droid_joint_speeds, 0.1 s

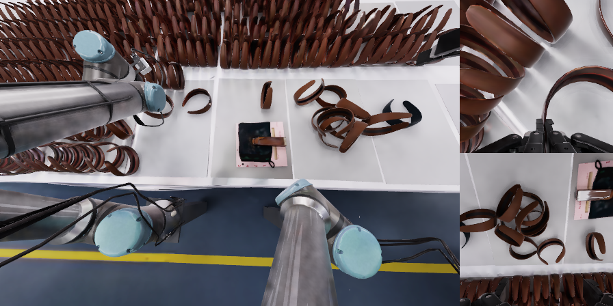R joints 45 -126 110 -95 -71 -41, 374 -368 431, 48 -1 -88, 1 100 0, 87. L joints 85 -80 124 -151 -77 -136, 543 446 104, 30 19 -93, -67 -65 -35, 5. Camera 107 6 644, 29 5 -95, 7 -100 -3

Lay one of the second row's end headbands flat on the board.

[0.00, 0.00, 0.00, 0.00, 0.00, 0.00, 0.00, 0.35, 0.25, -0.04, -0.33, -0.74, 0.01, 1.00]
